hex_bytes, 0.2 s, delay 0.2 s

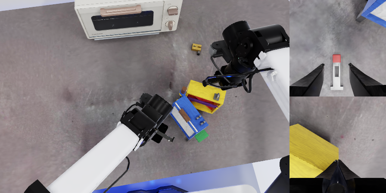R 242 620 259, 0 100 1, 97 0 25, 0. L 16 720 157, 13 97 22, 86 0 -51, 35. Camera 764, 0 94 34, 100 0 0

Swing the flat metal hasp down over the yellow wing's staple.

7567B87F28148017BEFFF80080080080080080097A
